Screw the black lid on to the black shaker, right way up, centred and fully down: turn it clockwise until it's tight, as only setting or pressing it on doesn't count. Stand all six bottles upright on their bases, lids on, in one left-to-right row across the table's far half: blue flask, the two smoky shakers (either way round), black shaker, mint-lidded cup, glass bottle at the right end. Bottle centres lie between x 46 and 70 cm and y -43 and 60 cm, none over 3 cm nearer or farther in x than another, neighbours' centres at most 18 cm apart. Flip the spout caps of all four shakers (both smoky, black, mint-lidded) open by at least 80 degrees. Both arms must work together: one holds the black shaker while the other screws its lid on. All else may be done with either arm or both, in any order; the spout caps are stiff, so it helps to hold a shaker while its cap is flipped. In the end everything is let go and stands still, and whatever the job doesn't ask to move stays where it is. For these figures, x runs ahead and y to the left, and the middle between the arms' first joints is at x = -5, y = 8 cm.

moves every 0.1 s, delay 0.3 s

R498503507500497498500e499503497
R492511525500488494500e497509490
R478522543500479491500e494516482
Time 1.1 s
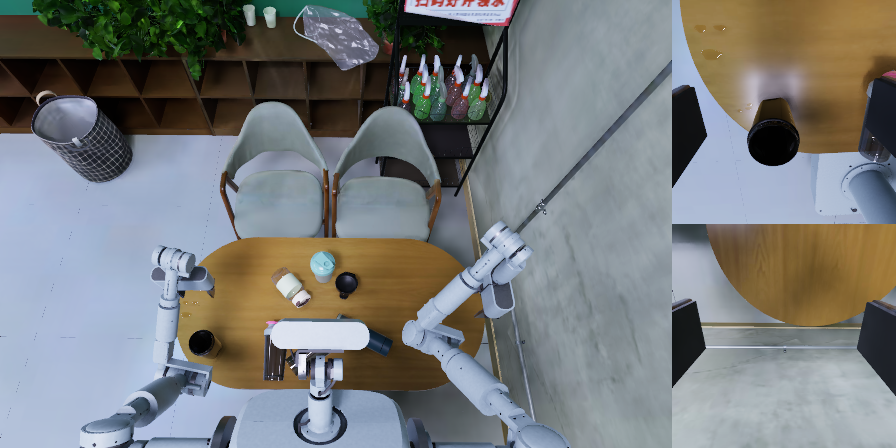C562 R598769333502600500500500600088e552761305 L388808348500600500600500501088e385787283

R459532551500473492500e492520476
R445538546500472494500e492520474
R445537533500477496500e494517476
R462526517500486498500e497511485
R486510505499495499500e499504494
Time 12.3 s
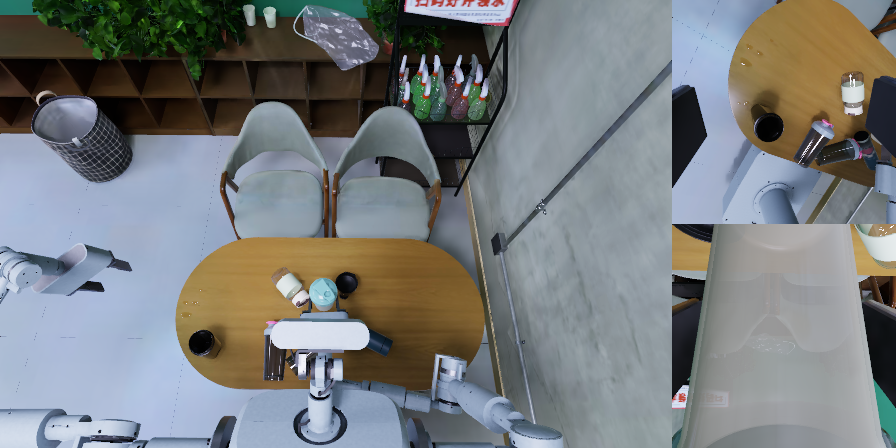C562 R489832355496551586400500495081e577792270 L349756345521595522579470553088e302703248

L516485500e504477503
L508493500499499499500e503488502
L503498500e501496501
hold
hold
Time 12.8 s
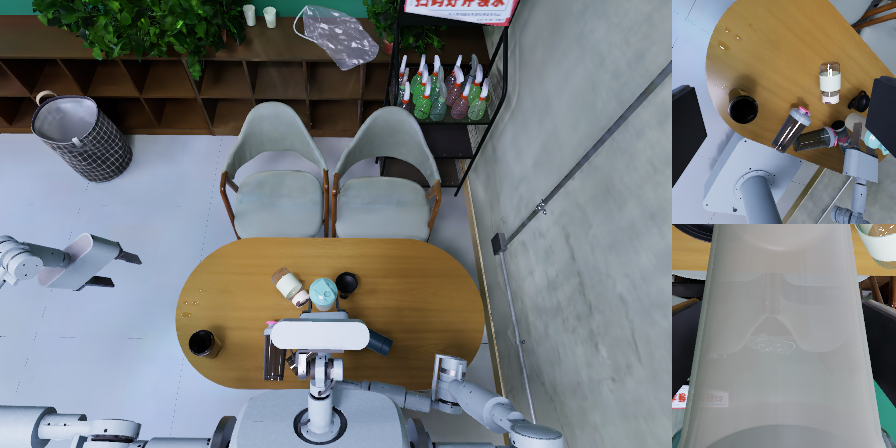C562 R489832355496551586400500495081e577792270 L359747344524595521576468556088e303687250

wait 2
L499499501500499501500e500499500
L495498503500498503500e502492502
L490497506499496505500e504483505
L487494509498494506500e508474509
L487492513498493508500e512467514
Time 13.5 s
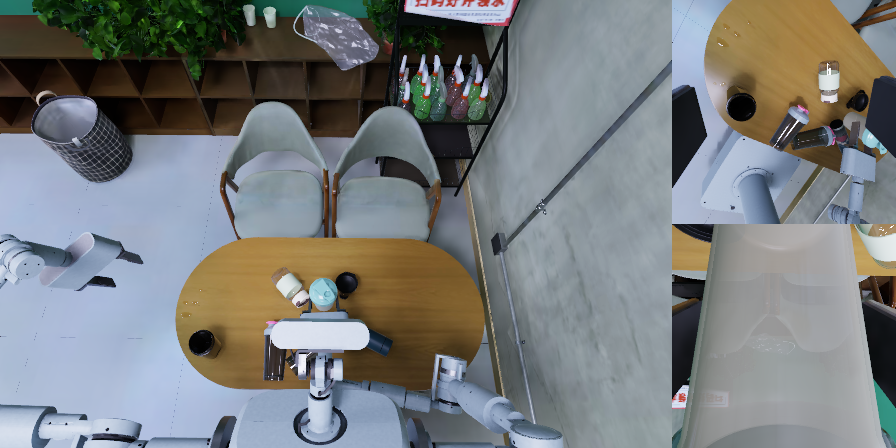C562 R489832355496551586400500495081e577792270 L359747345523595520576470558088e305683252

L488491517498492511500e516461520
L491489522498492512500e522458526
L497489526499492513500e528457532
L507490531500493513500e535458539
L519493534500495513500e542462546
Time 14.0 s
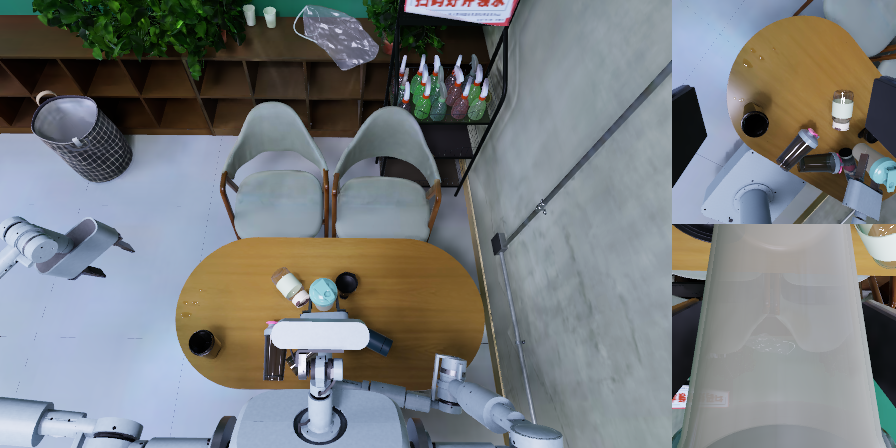C562 R489832355496551586400500495081e577792270 L352742353503598520570484569088e313667261

L531498538500496513500e549468552
L546505539501499512500e556476557
L561514538501501510500e562485558
L574523533501502508500e567494559
L587533526501504506500e571504556
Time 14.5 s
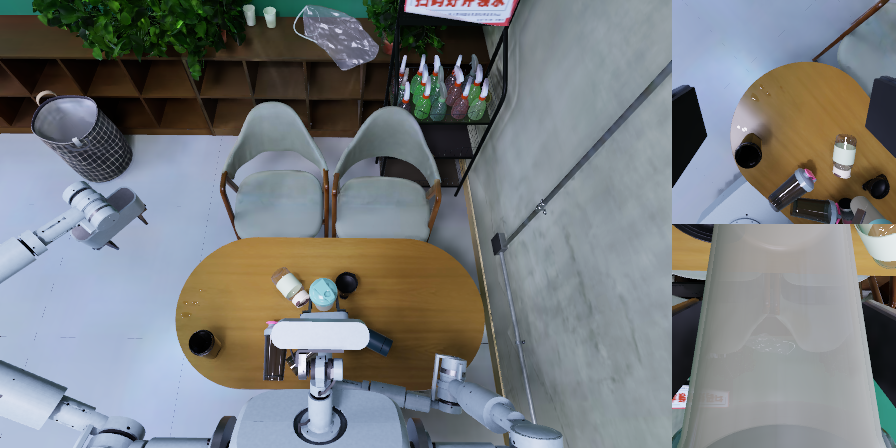C562 R489832355496551586400500495081e577792270 L365739373478595521564498576088e337650285

L598543517500506503500e574514553
L605550505499507501500e575523547
L608555491498507500500e575530541
L609558479497507498500e573535533
L606558467495507496500e569537525
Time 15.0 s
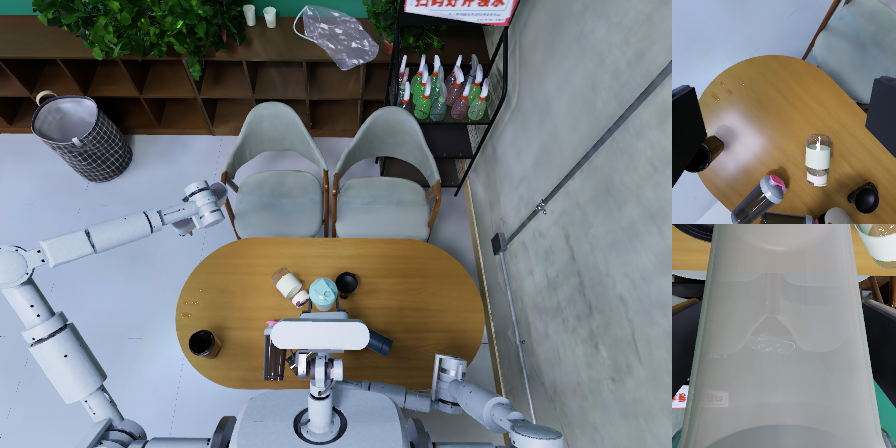C562 R489832355496551586400500495081e577792270 L413757385472593525569501572088e373652312

L599555457495507495500e563538517
L590550451495506495500e557536511
L579543448494505495500e551534505
L567534451494504495500e542529501
L553526457495503496500e533524499
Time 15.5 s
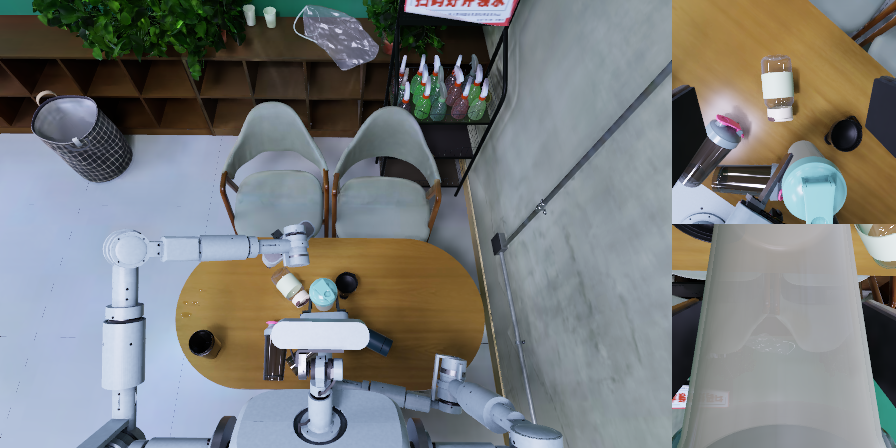C562 R489832355496551586400500495081e577792270 L468786367482596521577501564088e408669325

L537518467497502497500e524518498
L521510481e513510499
L507504493e506504499
L501501499
hold
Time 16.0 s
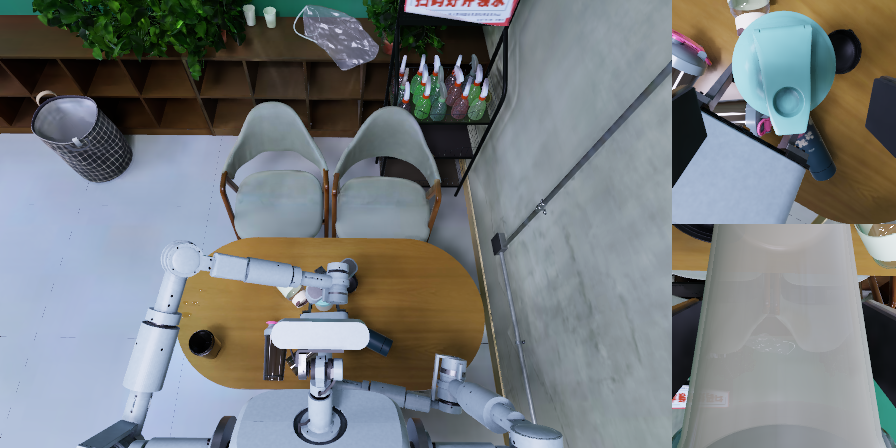C562 R489832355496551586400500495081e577792270 L493799347489598515580500561088e424681326

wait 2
L500506500499499500460
L499512501500499500460
L499514502501499500478
L498514502500498500495e497516504
L498514501500498500500e496518505
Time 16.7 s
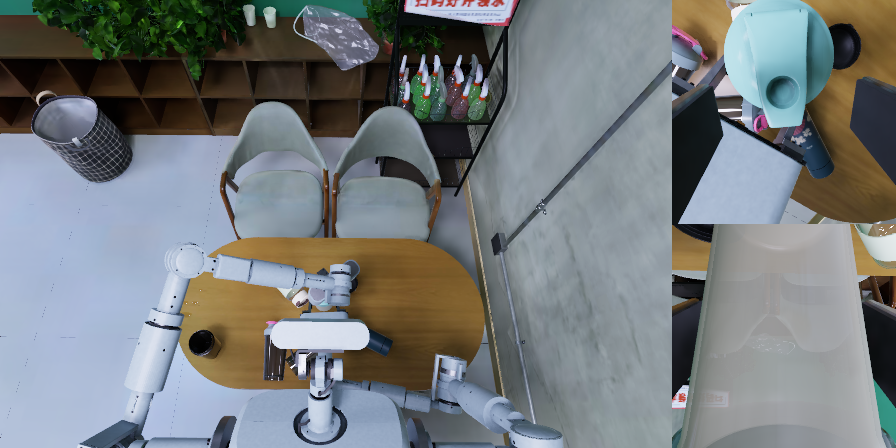C562 R489832355496551586400500495081e577792270 L494801348489598514579499562053e425683326

L500514500500498499500
L500508500
L499504500
L499504501
L499502501500500500480e497510502
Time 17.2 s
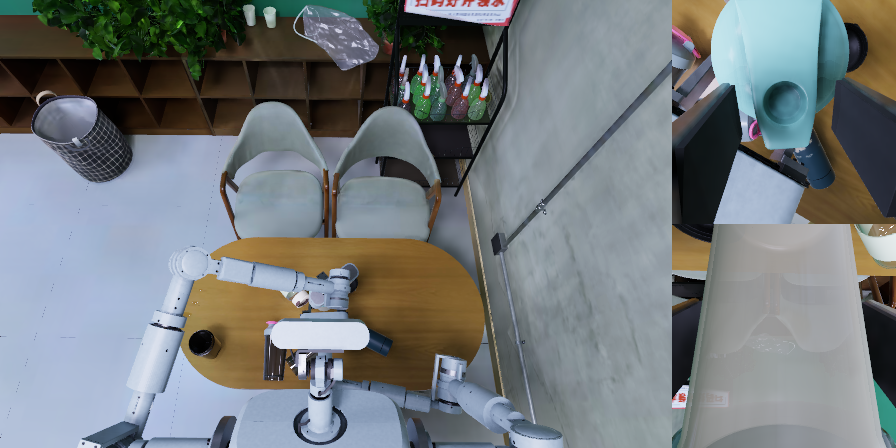C562 R489832355496551586400500495081e577792270 L493807348489598515577499564049e425689327

L500500500500500500480e497508502
L501501499500499500494
L500500500500500500494
L500500500500500500494
L498495502498500499505
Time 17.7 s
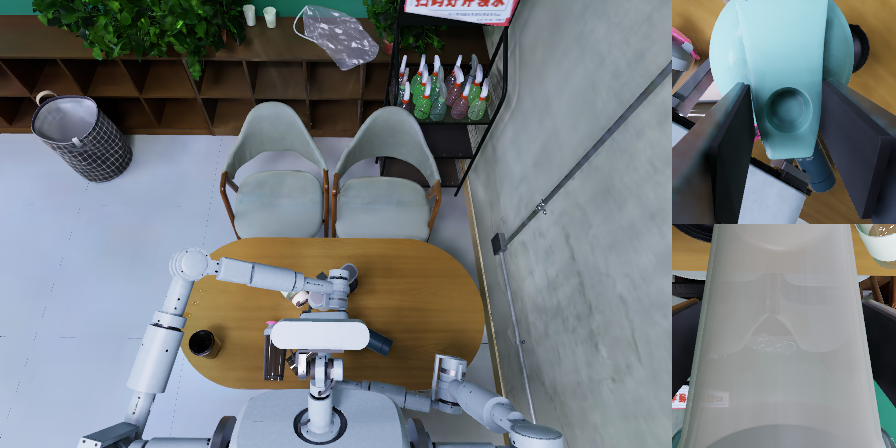C562 R489832355496551586400499495081e577792270 L493808349489598515577499564035e424691328

L497489503496500497500
L498489503496500497500
L496490504496500497500
L495489506496500496500e480505505
L495490507497500497500e482506504
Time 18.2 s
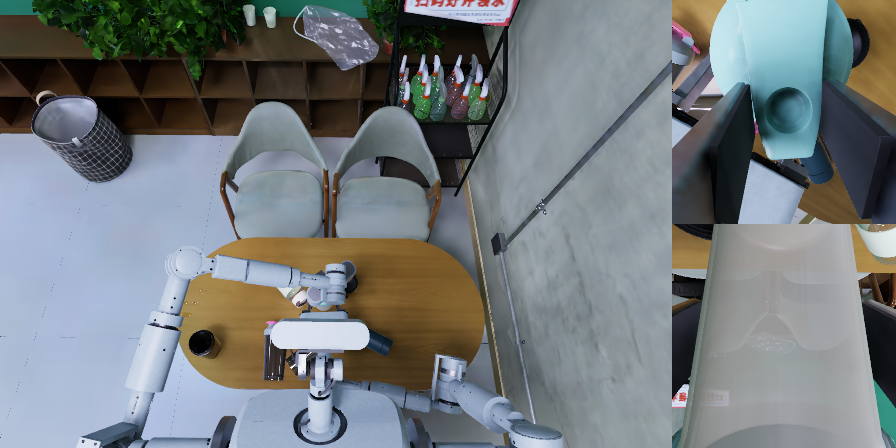C562 R488831355495550586400499495081e577791270 L492806349493599510577499564035e420691329

L494492507497500497500
L493493508496499496500
L493493508496499497500
L493495509496500497500
L492496511496499497500
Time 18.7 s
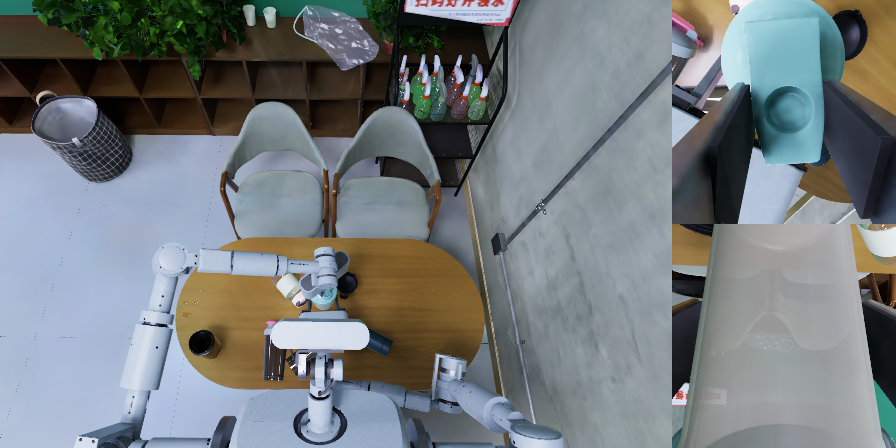C562 R488831355495551586400500494081e577791270 L490801351500600502578499563035e411693331

L492497510497499497500
L492499510497499497500
L491501511496499497500
L492501510496500497500
L492503509496500497500
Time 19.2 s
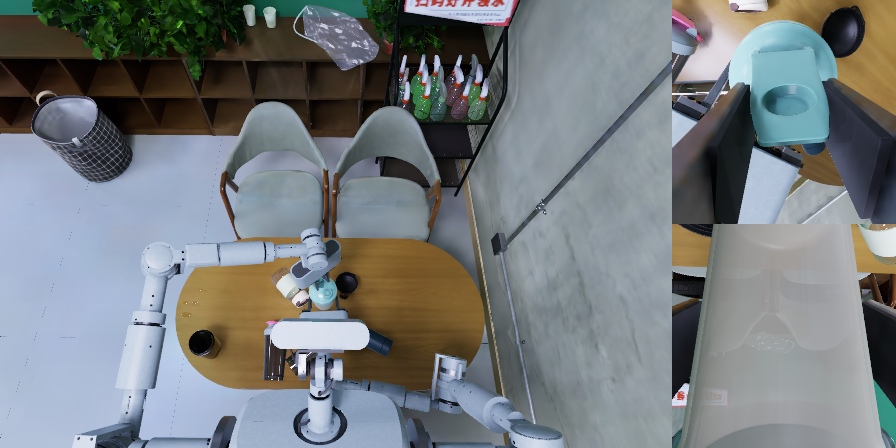C562 R488831355495551586400500495081e577791270 L487799356506600495578499563035e404695332

L492504509496499497500
L492504509497499497500
L495503505
L498501502499500500514
L499500501500500500511
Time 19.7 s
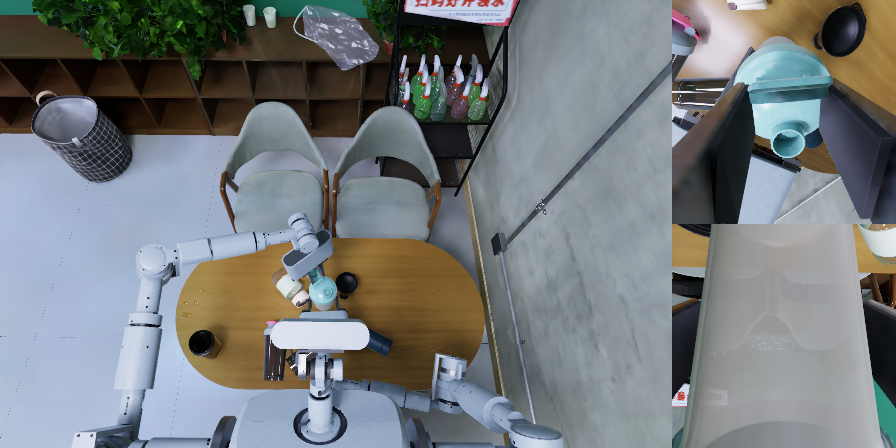C562 R488831355495551586400500495081e577791270 L483800361512598487577499563035e399700332

hold
hold
hold
hold
L500494500500500500540
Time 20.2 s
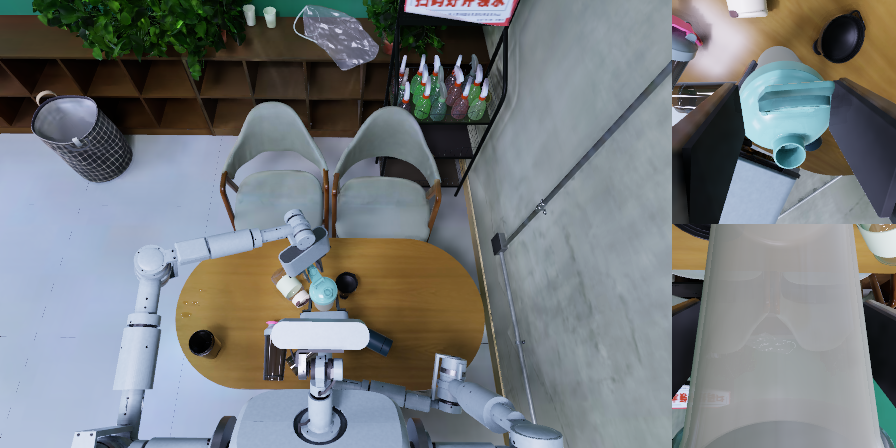C562 R489832355496551586400499495081e577791270 L481800362512599488577499564046e398700332

L500488500500500500540
L500486501500500500524
L500486500
L501486500
L500486501
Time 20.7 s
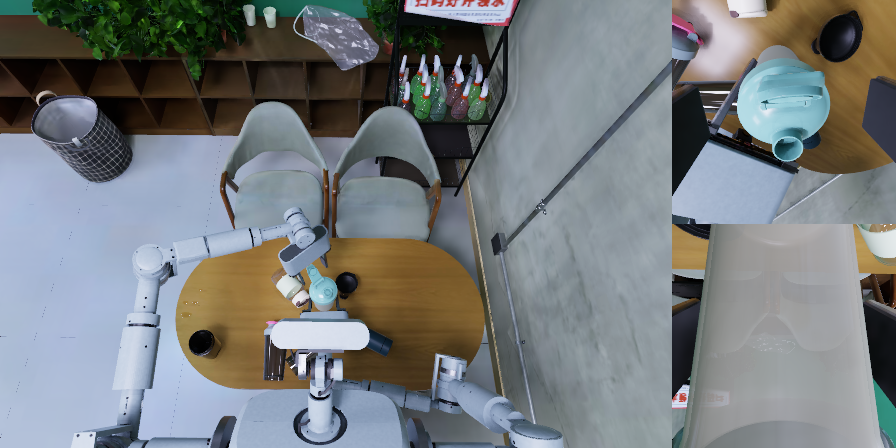C562 R489832355496551586400499495081e577791270 L481797363511599488577499564086e398699332

L500486501
L500492500
L500498500
hold
hold
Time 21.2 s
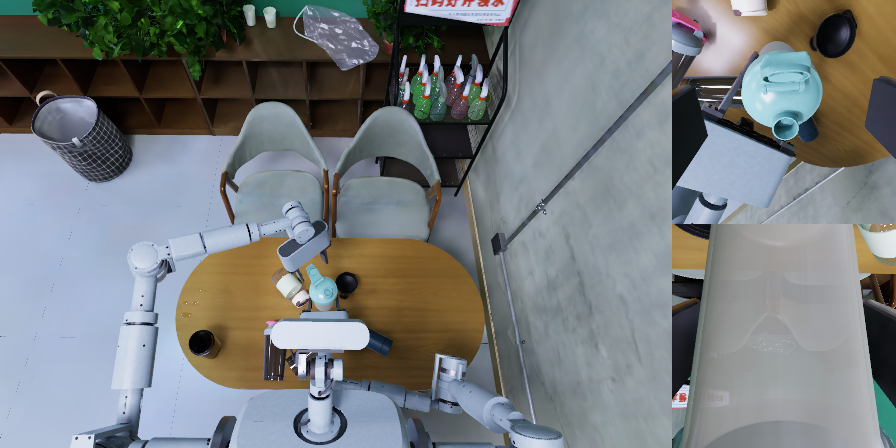C562 R489832355496551586400499495081e577792269 L481790363512599488577499564087e398695332

R501500502500502501490e498501497
R505499509500504503490e496503490
R514500516501507505490e497506481
R525503522501510506490e495508473
R537508526501512505490e494509467
R551515526501513504490e494509463
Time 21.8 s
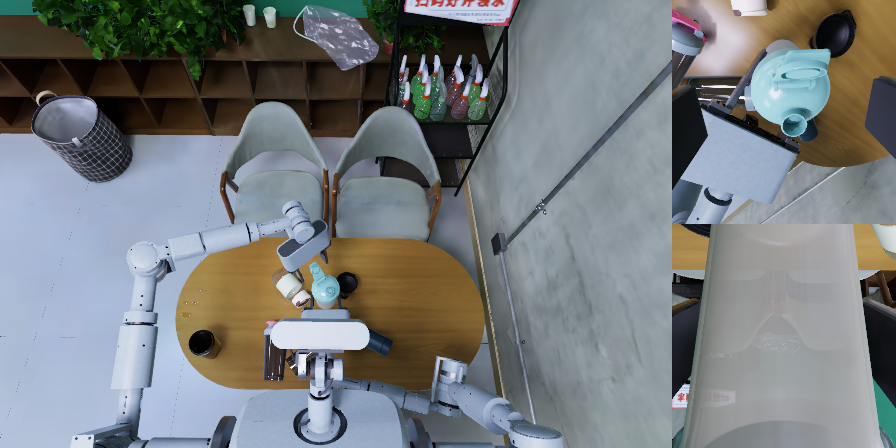C562 R492831359499550587400496501081e576793264 L481790363512599488577499564087e397695332

R564523521501514502490e495508461
R573530514500514499490e494506461
R576535506499512496490e495504463
R575536498498511494490e496503467
R567533493498509494490e497501473
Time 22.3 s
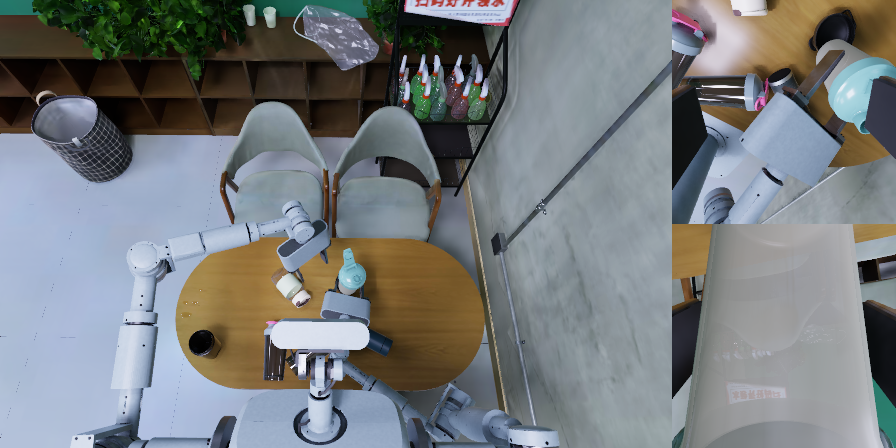C562 R520839372517547586403490524081e572797247 L481790363512599488577499564087e397695332

R551526491498506496490e498501479
R531516492498504497490e499500487
R511506496e499500495
hold
hold
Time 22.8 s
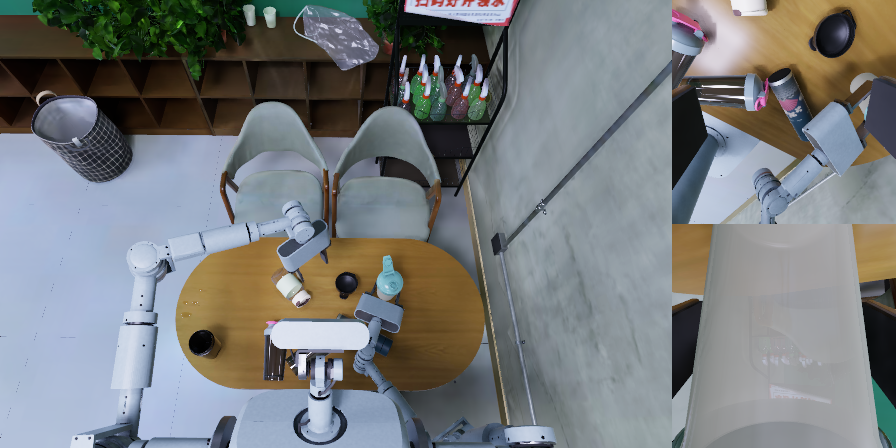C562 R551855369534548581408500538080e570798234 L481790363512599488577499564087e397695332

hold
hold
R500506500500500500506
R500512500
R500514499
R500510500
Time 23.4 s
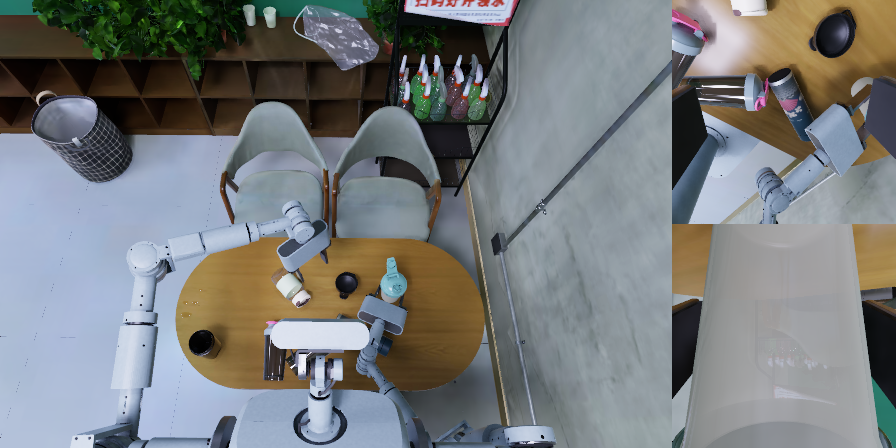C562 R552856369534548581408500539080e570798234 L481790363512599488577499564087e397695332

R500506501
R500504500
R500502500500500500514
R500501500500500500508
hold
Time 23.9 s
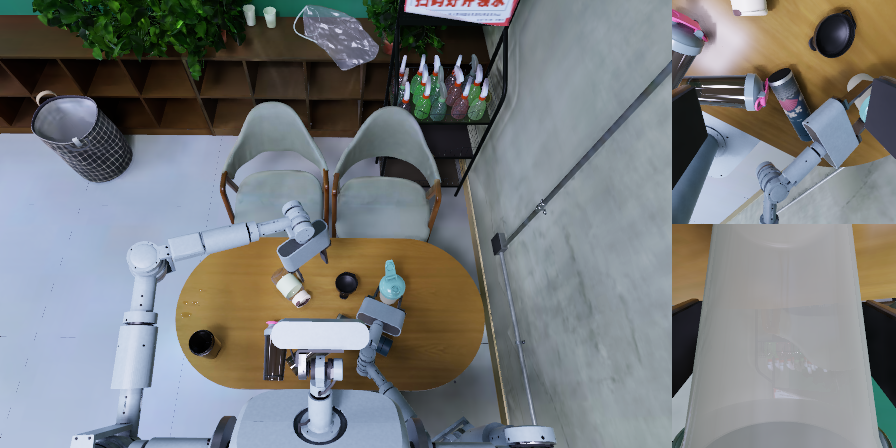C562 R551861369534548581408500539081e571798235 L481790363512599488577499564087e397695332

hold
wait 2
R499496496
R497492491
R495492490e505501492
R496492490e505501493
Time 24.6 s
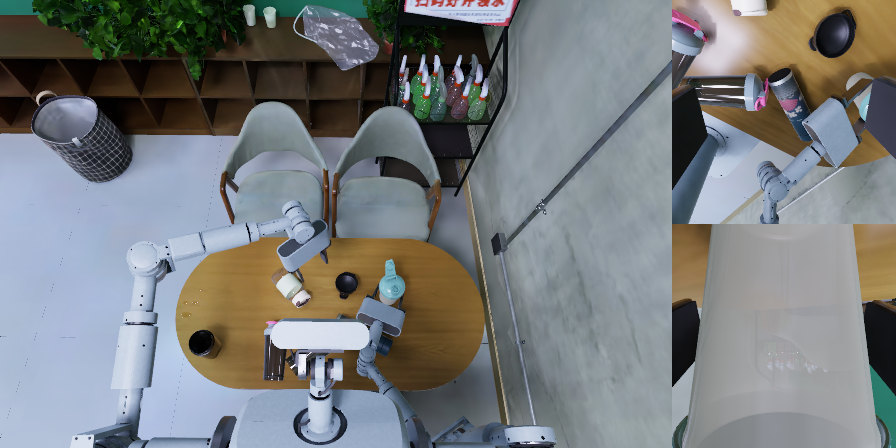C562 R551860369533548581408499538088e571798235 L481790363512599488577499564087e397695332

R496491490
R496493490
R496493491
R496492490
R496492489
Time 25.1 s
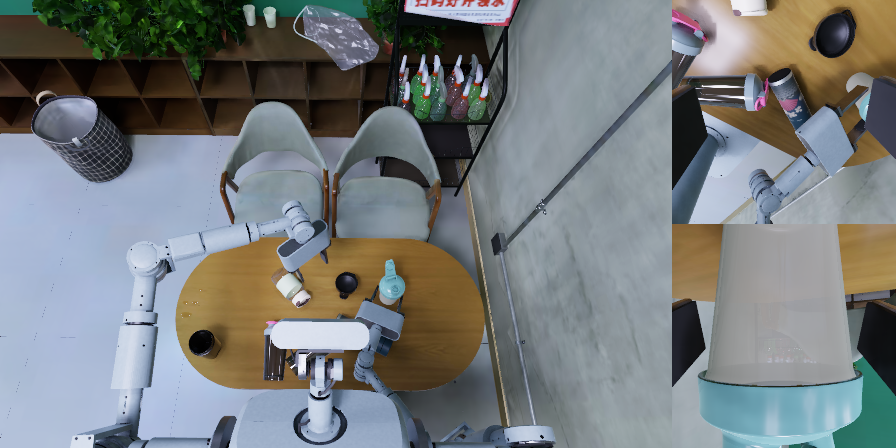C562 R549855364533548581408499538088e572798230 L481790363512599488577499564087e397695332

R496492490
R496492490
R496492490
R497496495e505501498
Re505501502
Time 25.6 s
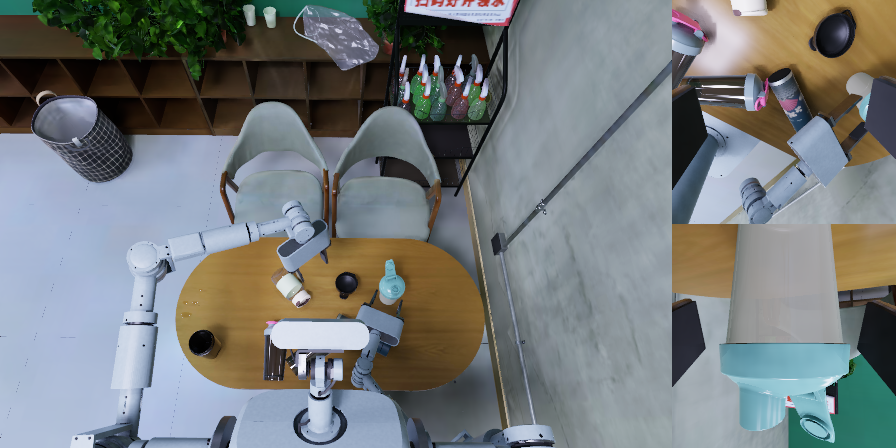C562 R547851358534548581408500538088e572797226 L481790363512599488577499564087e397695332

hold
hold
hold
R500489496502492492500e516502494
R495467484506476474500e551502483
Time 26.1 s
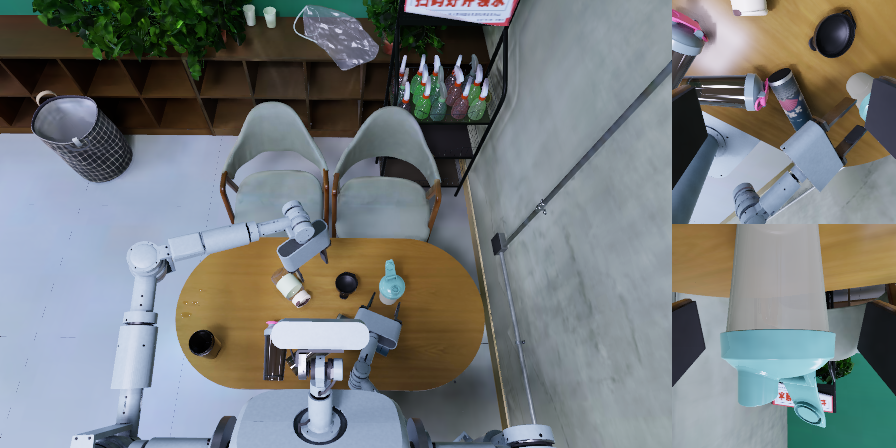C562 R545850357533548581407499538088e577797223 L481790363512599488577499564087e397695332

R487457467508466464500e574499477
R486469465506474472500e561495482
R494489482503490489500e526497493
R499500496
hold
hold
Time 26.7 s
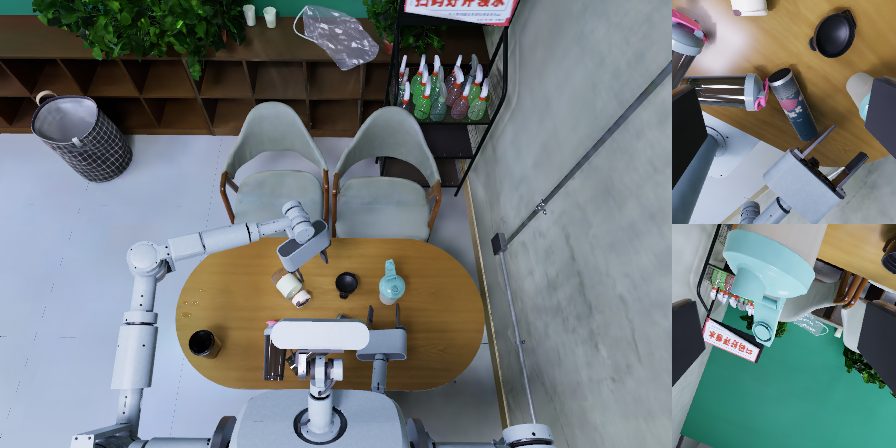C562 R541835345514528595408540501088e596797217 L481790363512599488577499564087e397695332

hold
R495497503501498499500e501500502
R482488510504493497500e501501508
R465476517508487494500e501502516
R449466522511482490500e501503524
R435459522514477487500e501503531
R423457517517474484500e501502537
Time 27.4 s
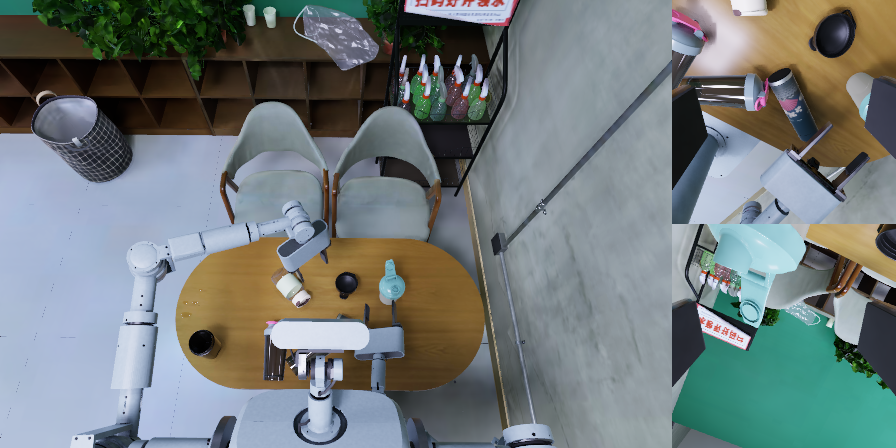C562 R533829350504521598410543495088e598797222 L481790363512599488577499564087e397695332

R414460509519471479500e500501543
R410467500521469474500e501499547
R414479490523469471500e502496550
R422495484523470468500e502493551
R434513482524472464500e501490552
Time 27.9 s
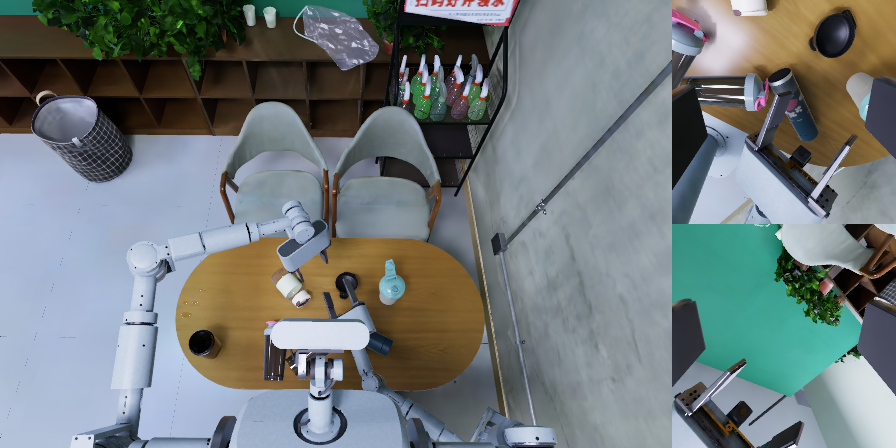C562 R489808356455498589443578474088e598798241 L481790363512599488577499564087e397695332

R450528485525475462500e502486552
R469541494524478460500e502483550
R488548505523481460500e502481547
R506549517522485462500e502480544
R519546527521488464500e502479541
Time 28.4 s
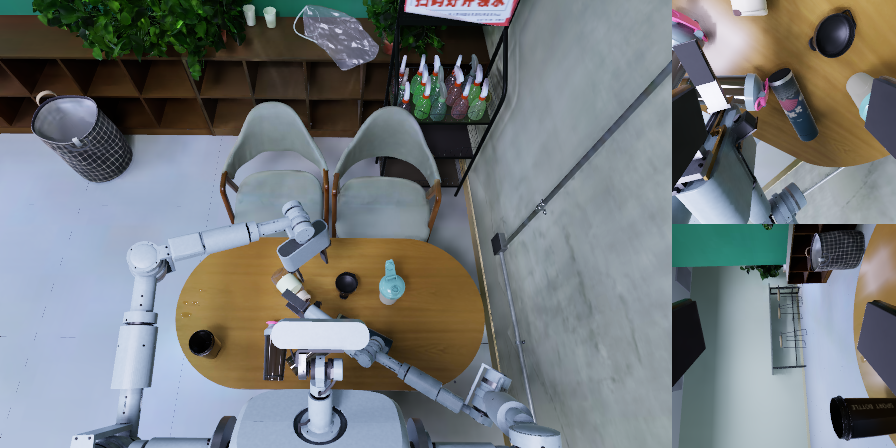C562 R456820347418514555520598504088e600792268 L481790363512599488577499564087e397695332

R529539538522491465500e502479537
R531528540517495472500e501481530
R530518536514496478500e501484523
R524510528510498483500e501488516
R514505517506499490500e500493509
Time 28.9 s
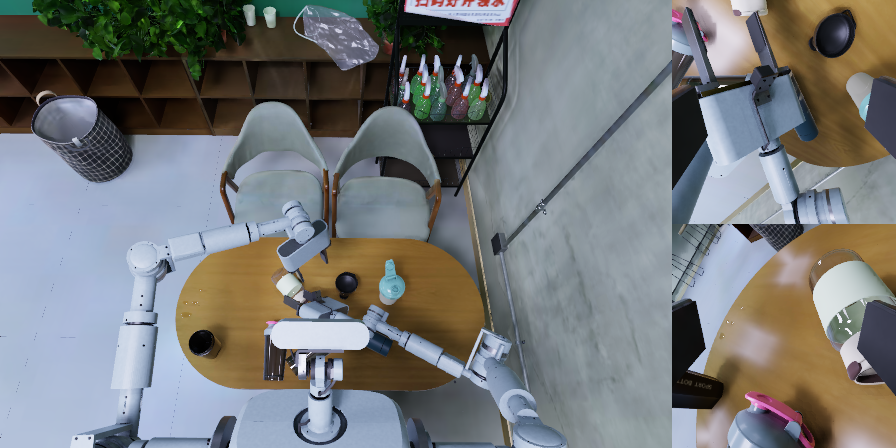C562 R466843361428549550570557544088e600783287 L481790363512599488577499564087e397695332

R504501507502499497500e500497503
hold
hold
hold
hold
